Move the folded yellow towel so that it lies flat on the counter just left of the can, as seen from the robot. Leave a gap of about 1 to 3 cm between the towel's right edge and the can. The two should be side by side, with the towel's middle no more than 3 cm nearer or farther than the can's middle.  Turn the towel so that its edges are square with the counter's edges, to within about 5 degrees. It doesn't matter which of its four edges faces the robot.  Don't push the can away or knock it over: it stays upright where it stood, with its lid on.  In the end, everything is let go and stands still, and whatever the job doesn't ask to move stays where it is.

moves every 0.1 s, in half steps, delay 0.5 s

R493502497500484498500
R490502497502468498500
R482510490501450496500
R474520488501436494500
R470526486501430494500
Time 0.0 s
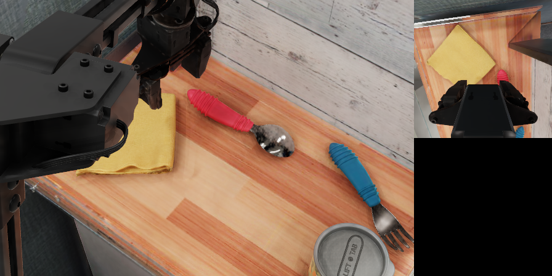C556 R492634356492600502431496428049

R470528486501430496500
R475526492501446496500
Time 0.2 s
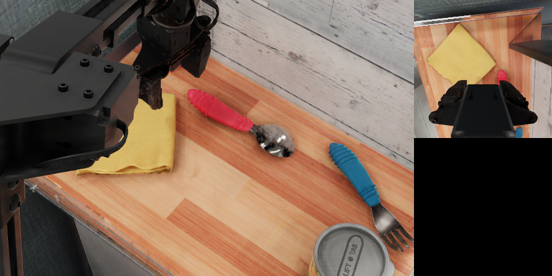C556 R492634355492600501435496425049

R479520495501460496500
R488510500502476498500
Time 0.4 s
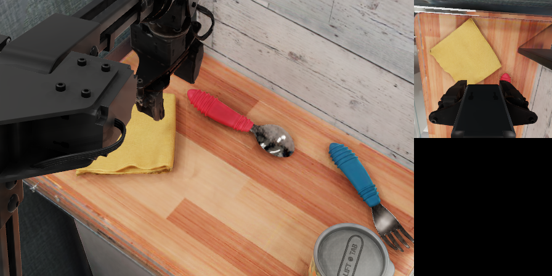C556 R490636354493600499451496413049

R494504501502492500500
R499500504
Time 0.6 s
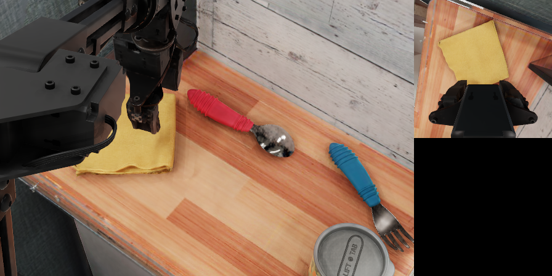C556 R487639352495600498475497403049

hold
R497498505
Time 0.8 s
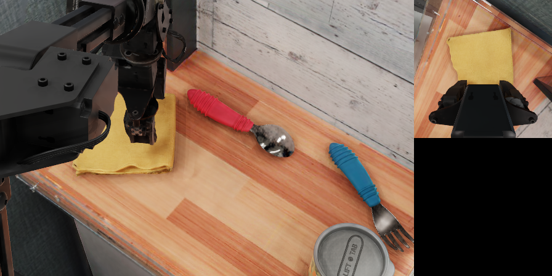C556 R485642351497600498492497400049

R499498504
R499500504
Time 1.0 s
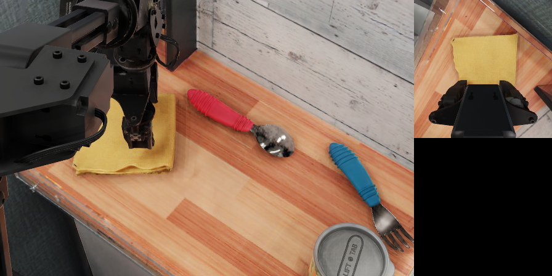C556 R484643350498600498497498400049

R499498504
hold
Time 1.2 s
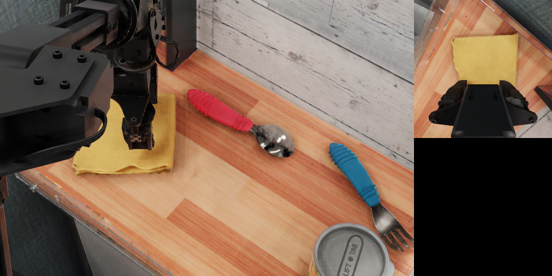C556 R484643350498600498497498400049

hold
R498512500
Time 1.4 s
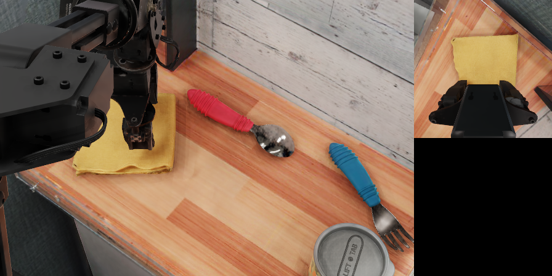C556 R484643350498600498498498400049

R496524503
R496530499
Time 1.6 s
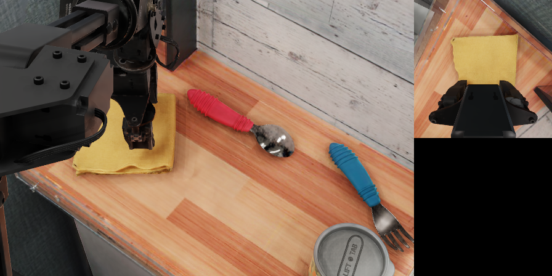C556 R484643350498600498499498400049

R497534494
R499526494
R499518496
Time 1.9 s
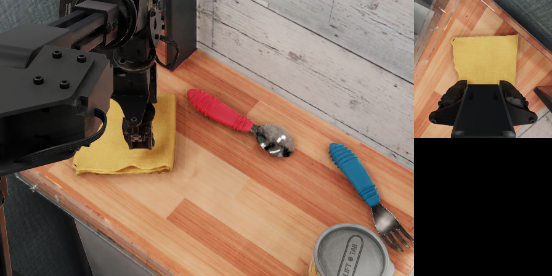C556 R484643351498600499499499400049

R505512481496508501500
R512508470496514501500
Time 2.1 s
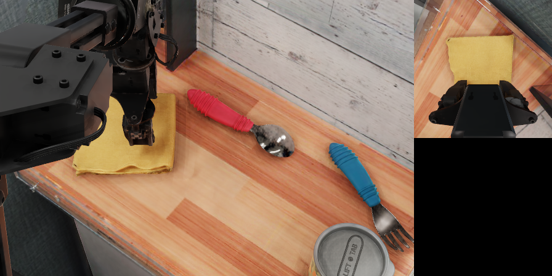C556 R484644352498600502499501400049

R525506450496524501500
R535508436496532501500
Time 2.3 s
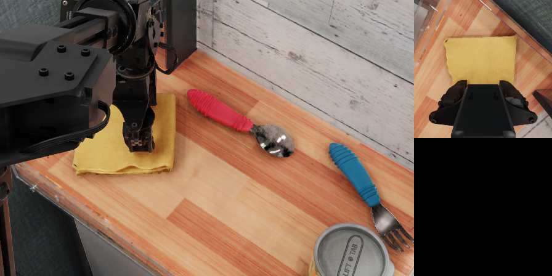C556 R484647352498600501499501400049

R552508426496542501500
R561508420496546501500
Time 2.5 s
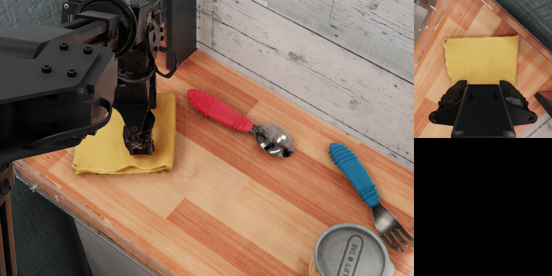C556 R484647352498600501499501400049

R567506419494548501500
R572506423494552503500
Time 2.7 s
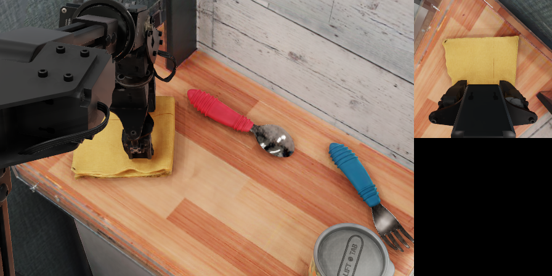C556 R484647350498600502497502400049

R577508432496550503500
R576508438496550501500
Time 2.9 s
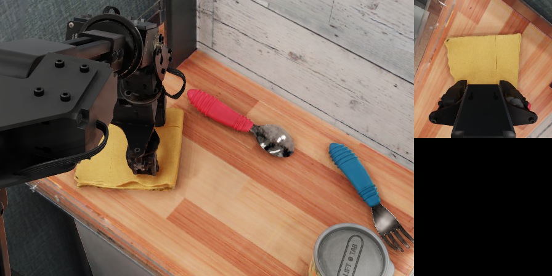C556 R487647344499600503487502401049

R569506449496542501500
R564506456496534503500
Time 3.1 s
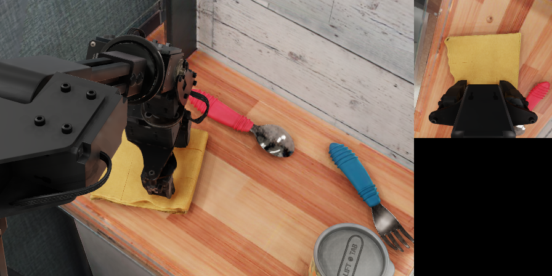C556 R493647338499600503472502404049

R552508466496522503500
R545508475496512503500
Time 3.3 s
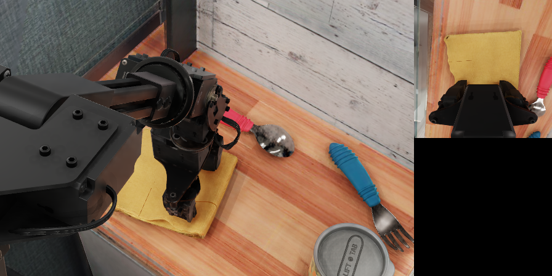C556 R500648331499600502458501409049

R524510482494506503500
R510512484494504503500
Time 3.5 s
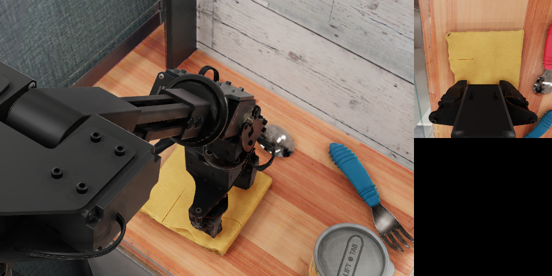C556 R508648326499600502443502418049

R504510485494504503500
R504508489
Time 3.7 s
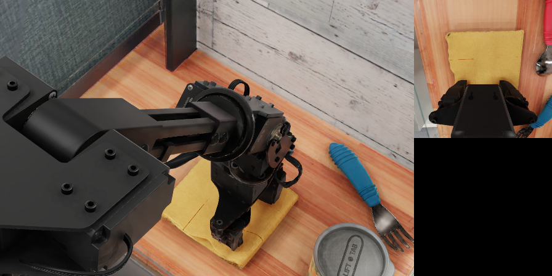C556 R513648323500600503436502423049

R504510489496504503500
R504510489
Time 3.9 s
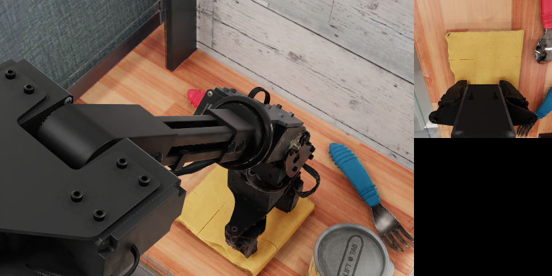C556 R515648322499600503435502424049

R503508490
R503506493
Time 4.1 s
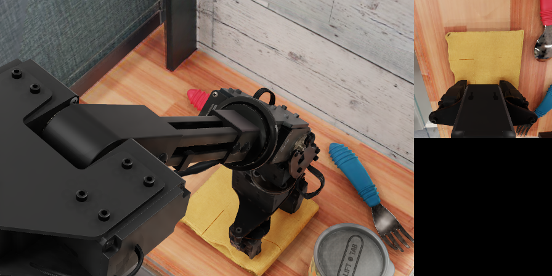C556 R516648322500600502435501424049

hold
hold
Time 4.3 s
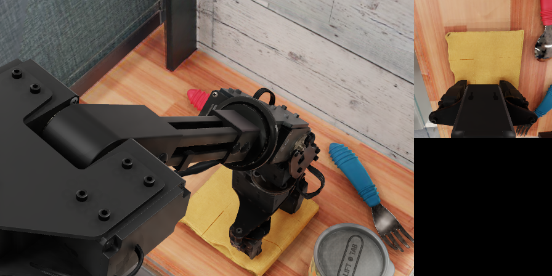C556 R516648322500600502435501424049

hold
hold
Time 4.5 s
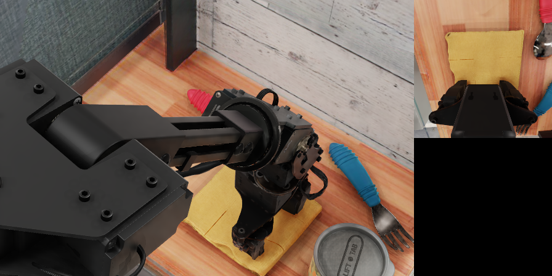C556 R517648322500600502434502425049

hold
R500500500500496500500
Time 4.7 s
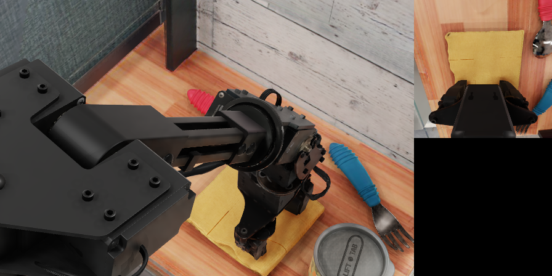C556 R517648322500600502434502425049

R500500502500490502500
R502500502500488502500
R502502502500488500500
R500500502500494500500
hold
R499484504
R501470506
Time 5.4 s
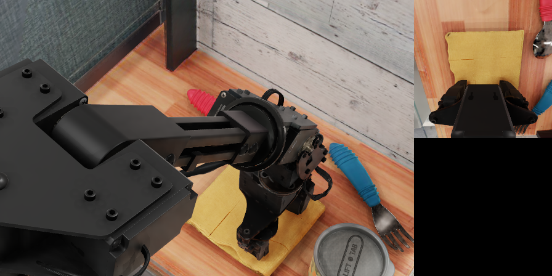C556 R518648322500600502437501422049

R499444510
R496418515
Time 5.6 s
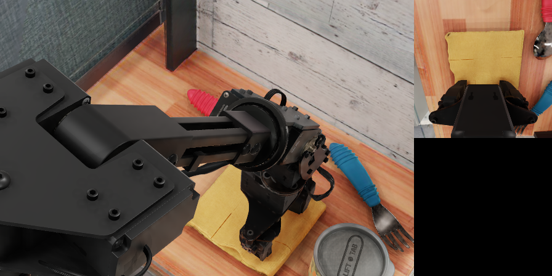C556 R518648322500600502438501421049

R491410524506498497500
R489406532509496493500
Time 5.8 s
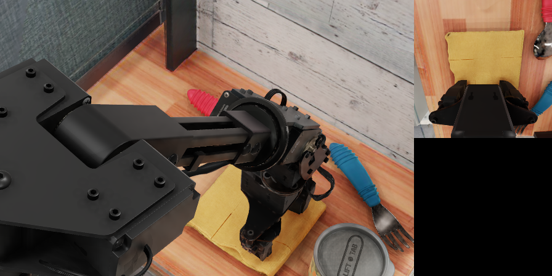C556 R518648322499600502438501421049

R490438526507496495500
R491466520507496495500
